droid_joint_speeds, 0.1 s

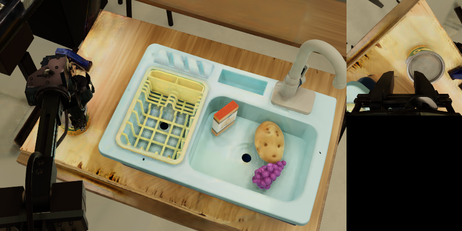R joints 29 12 5 0 71 67, 305 164 65, -1 0 -100, 62 78 0, 29. Camera 20 -152 798, 43 18 -89, 38 -92 0

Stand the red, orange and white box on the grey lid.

[-0.64, -0.05, -0.25, 0.04, 0.32, -0.70, 0.42]
